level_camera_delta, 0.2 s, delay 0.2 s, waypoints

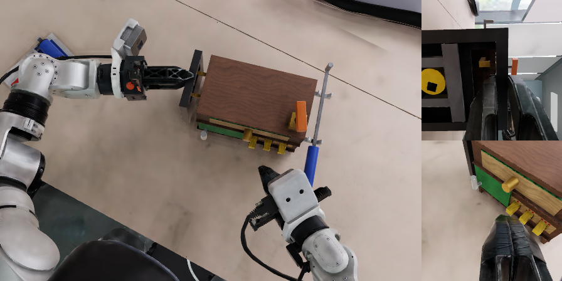R 80 719 91, -44 49 75, 86 0 51, 0. L -38 711 238, 100 -1 1, -1 -100 1, 10. Camera 832, 0 98 19, 100 0 0

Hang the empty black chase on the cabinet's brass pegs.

R500500500499500500500 L510505498500500501490
